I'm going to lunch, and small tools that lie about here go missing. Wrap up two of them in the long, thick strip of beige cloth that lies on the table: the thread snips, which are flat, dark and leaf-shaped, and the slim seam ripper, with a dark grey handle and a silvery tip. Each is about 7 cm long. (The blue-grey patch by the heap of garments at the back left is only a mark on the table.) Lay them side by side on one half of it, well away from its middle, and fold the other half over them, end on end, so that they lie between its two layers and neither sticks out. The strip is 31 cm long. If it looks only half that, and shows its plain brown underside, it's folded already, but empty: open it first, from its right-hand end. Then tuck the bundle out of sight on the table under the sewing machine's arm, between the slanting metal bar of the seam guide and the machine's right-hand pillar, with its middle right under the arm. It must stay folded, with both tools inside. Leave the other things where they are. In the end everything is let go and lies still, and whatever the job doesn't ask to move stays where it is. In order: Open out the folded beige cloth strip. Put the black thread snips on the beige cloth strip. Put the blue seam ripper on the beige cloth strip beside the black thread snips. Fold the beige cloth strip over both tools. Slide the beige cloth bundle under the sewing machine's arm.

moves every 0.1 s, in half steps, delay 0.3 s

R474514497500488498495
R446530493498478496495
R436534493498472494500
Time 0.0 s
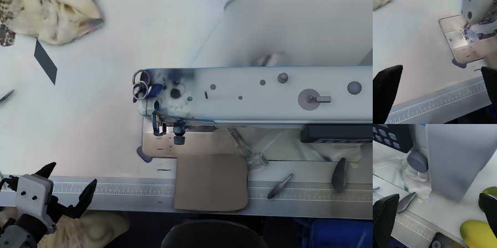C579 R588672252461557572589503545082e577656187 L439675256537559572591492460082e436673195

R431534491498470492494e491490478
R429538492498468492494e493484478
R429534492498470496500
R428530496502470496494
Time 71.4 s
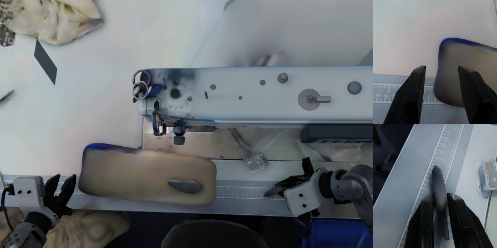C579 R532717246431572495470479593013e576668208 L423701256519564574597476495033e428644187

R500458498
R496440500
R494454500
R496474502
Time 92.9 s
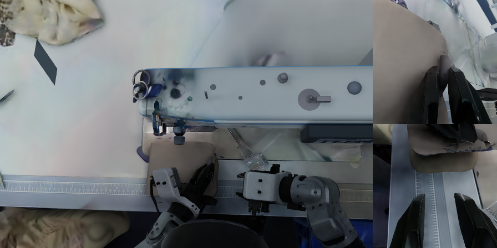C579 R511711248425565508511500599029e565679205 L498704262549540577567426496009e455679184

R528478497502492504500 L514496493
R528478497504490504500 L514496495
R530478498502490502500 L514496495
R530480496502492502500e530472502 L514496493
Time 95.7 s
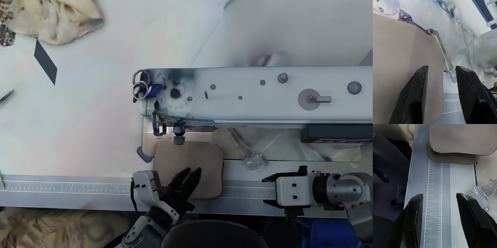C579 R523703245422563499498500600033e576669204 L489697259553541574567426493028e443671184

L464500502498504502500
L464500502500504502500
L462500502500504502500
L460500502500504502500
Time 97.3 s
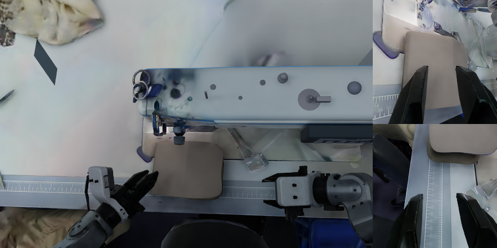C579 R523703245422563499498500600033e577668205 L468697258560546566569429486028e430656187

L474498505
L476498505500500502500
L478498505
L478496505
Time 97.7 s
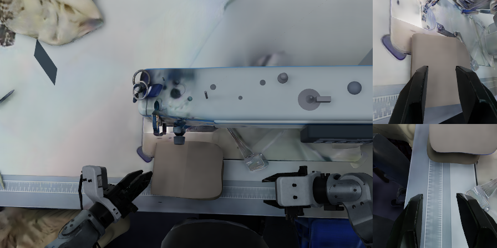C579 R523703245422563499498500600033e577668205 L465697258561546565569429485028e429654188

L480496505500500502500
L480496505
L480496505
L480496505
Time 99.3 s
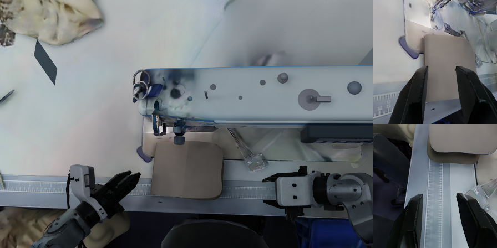C579 R523703245422563499498500600033e577668205 L460697257562547562569430484028e428652189

L490498504
L494498502
hold
hold
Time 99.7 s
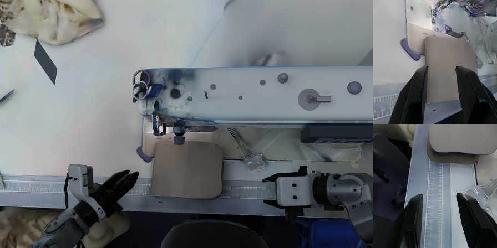C579 R523703245422563499498500600033e577668205 L459697258562547563570431483028e428651189

hold
hold
R470500496504498504500
R440500493508496508500
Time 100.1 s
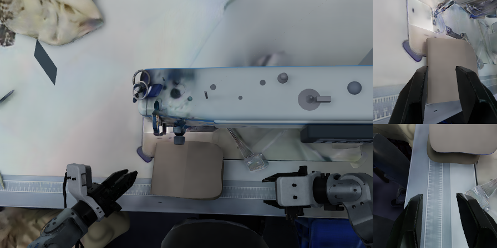C579 R523703245422563499498500600033e576668205 L458697258561547563570431483028e428651189

R435500491510496507500
R433502487510496505500
R433504487510494505500
R431502487510494505500
R457502490506496504500
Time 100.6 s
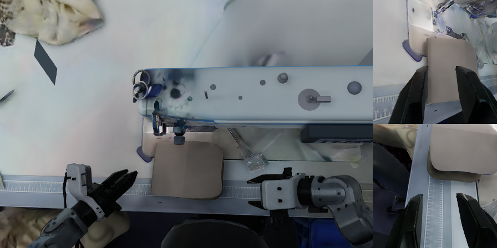C579 R515703244420559500497496600033e574671206 L458697258561547563570431483028e428651189

R465502490504496504500
R468500492506496504500
R464498494506496504500
R470500494
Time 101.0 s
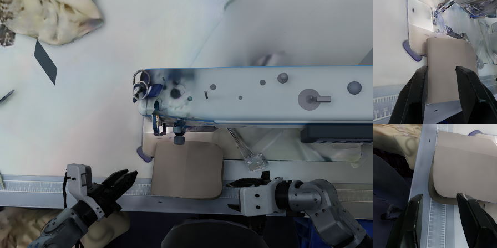C579 R505703243418557501495491599033e570675208 L458697258561547563570431483028e428651189

R474498493504498502500
R480500493
R480498495504498502500
R480498495
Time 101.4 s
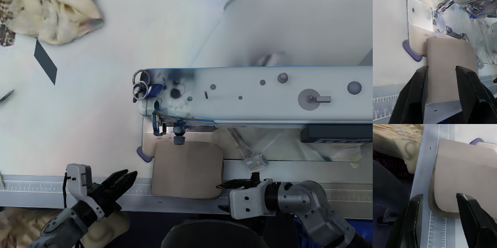C579 R500704243417555501493488599033e568677209 L458697258561547563570431483028e428651189

R480498495504498504500
R482498495
R488496497
R492498496
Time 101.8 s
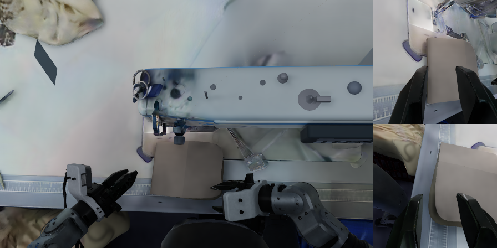C579 R497704242416555501493487599033e567678209 L458697258561547563570431483028e428651189

R494498496
R494498496
R494498498
R494496498
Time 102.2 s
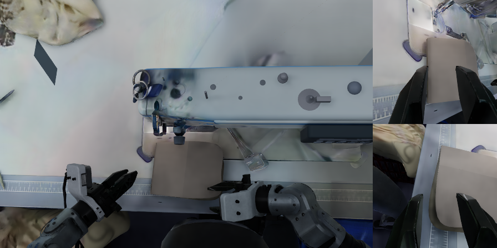C579 R496704242416554502493486599033e566678209 L458697258561547563570431483028e428651189

R496498498
hold
hold
hold
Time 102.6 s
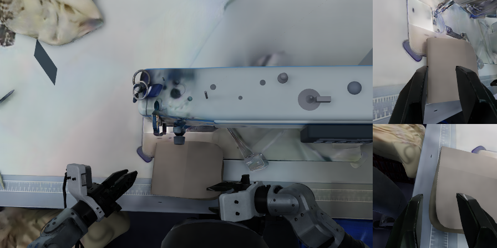C579 R496704242416554502493486599033e566679209 L458697258561547563570431483028e428651189

R490510502502498500500
R484518505
R484522505
R492524502
R496524500
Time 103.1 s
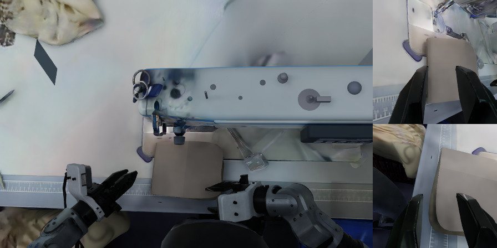C579 R494704242416554502492485598033e565679210 L458697258561547563570431483028e428651189

R498520500
R498516500
R500516500
R500516500
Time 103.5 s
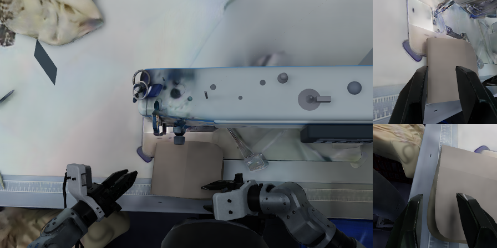C579 R493708242416554501492485598033e564680210 L458697258561547563570431483028e428651189

R502512500
R502510500
R500508500
R500508500498500500491
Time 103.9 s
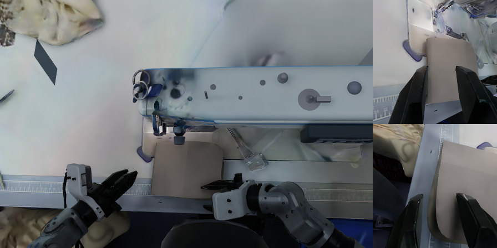C579 R493710242416554501492485598033e563680210 L458697258561547563570431483028e428651189

R500508498498500500491
R502508498498500498482
R502508498498500498487
R502506498498500498481
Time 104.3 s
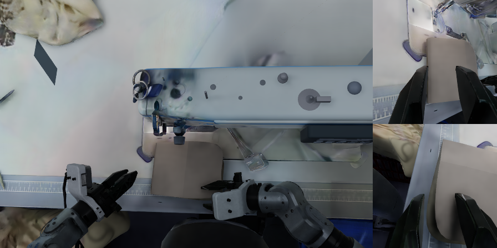C579 R492711243416554502492484598028e563680210 L458697258561547563570431483028e428651189

R502506500498500498487
R502504500500500498491
R502504500498500498492
R502504500500500500492
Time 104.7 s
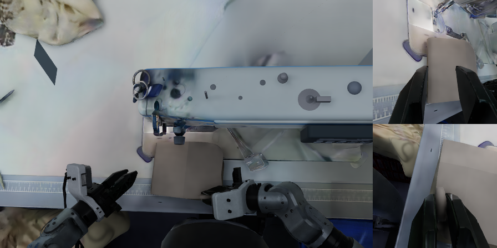C579 R492711242416554501492484598009e563680210 L458697258561547563570431483028e428651189

R502504500
hold
hold
hold
hold
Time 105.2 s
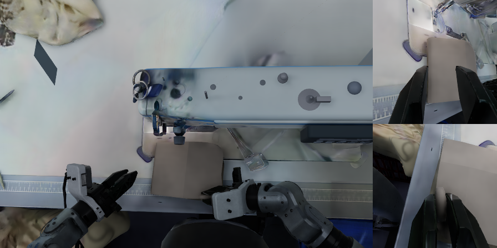C579 R492711242416554501491484598009e563680210 L458697258561547563570431483028e428651189

hold
R521500475484496497492
R540498452468492496492
R551494435458490494492
R549488433456490498492
R559490445466492498492
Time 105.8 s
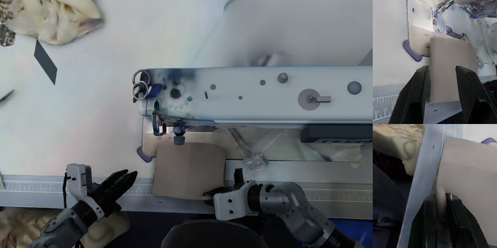C579 R496712239417556496490491599009e565679209 L458697258561547563570431483028e428651189

R566488461476494501492
R549490478488496503492
R554492489496498504492
R564492495
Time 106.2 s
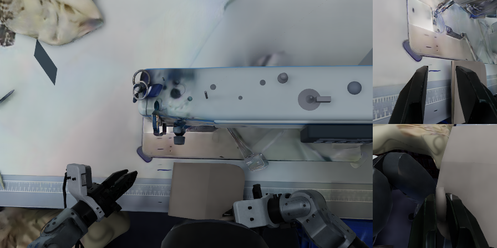C579 R505711230419556481486512598009e570675205 L458697258561547563570431483028e428651189

R566494497
R564492503506500504492
R570494504510500505492
R568496505510500503492
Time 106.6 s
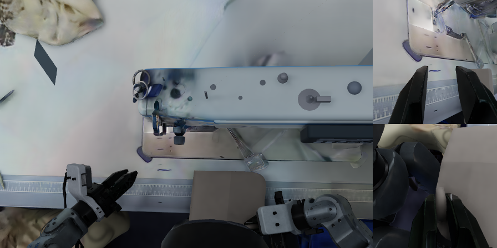C579 R516711226419555478484516597009e575668201 L458697258561547563570431483028e428651189

R570496506514502503492
R577494508516502503492
R570496506514502503492
R573496508516502503492
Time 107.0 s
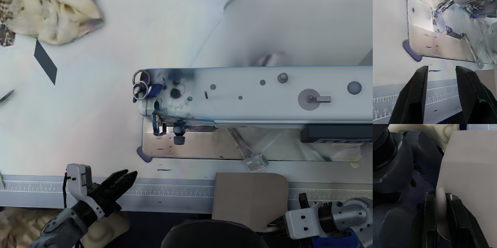C579 R529711226419554480483511598009e578663198 L458697258561547563570431483028e428651189

R578496506516502503492e511482511
R570496506514502501492e513480517
R554496503512514501492
R540496502514526503492
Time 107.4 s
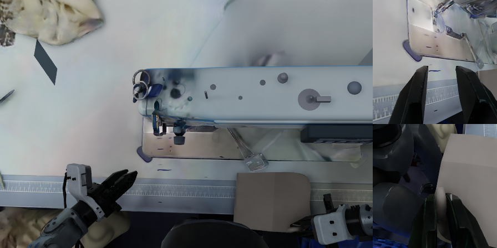C579 R539711226418554484483504599009e579661197 L458697258561547563570431483028e428651189

R534496506516536501492
R527496513518542499492
R519496517518544497492
R517498517518544497492
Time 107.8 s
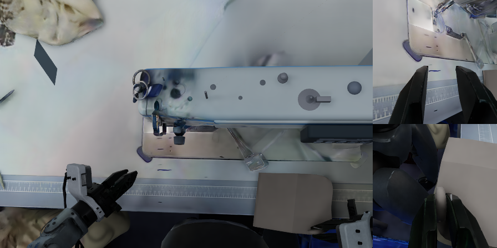C579 R548711225416554494491497600009e580658196 L458697258561547563570431483028e428651189

R509496522518544495492
R507496524516544495492
R499496528512544493492
R494498530508544494492
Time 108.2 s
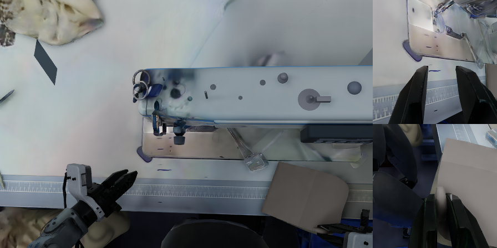C579 R550711227419554525521487597009e577656187 L458697258561547563570431483028e428651189

R488498533508544494492
R486498533508544494492
R484498535506544494492
R482498535506544494492
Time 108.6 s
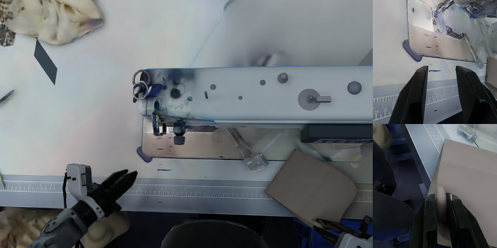C579 R547711231430554548546482587009e572655179 L458697258561547563570431483028e428651189

R475498551504534496492
R465500562504524496492
R472500547502512496492
R470502546500510496492
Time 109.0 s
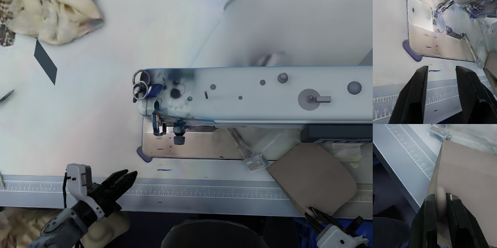C579 R544711238447553566567478571009e567656175 L458697258561547563570431483028e428651189

R467502554500510498492
R467500556500510498492
R467502552498508498492
R465502556498508498492
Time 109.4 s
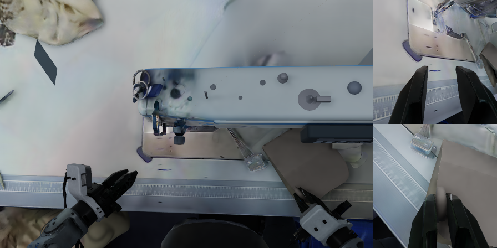C579 R538711249453552571571475566009e565662177 L458697258561547563570431483028e428651189

R472502541
R476502537500504498492
R478502535
R476500539
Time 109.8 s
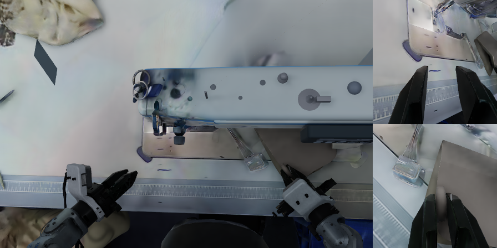C579 R533710258457552573574474562009e563670183 L458697258561547563570431483028e428651189

R485500521
R487502517498502500492
R489502517
R487498521
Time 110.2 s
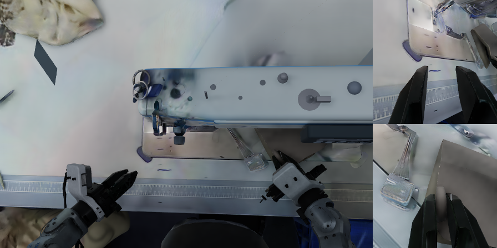C579 R529711265458553574574473561009e562676189 L458697258561547563570431483028e428651189

R489500517
R489500515
R491498512502500500492
R491498512
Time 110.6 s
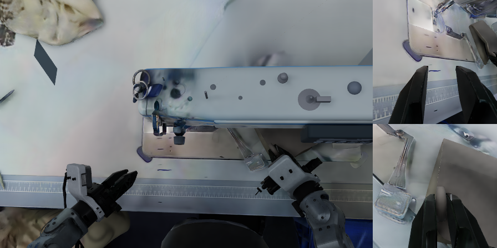C579 R528711269459554574575474561009e561678192 L458697258561547563570431483028e428651189

R491498512
R491498512
R494498506
R496498502
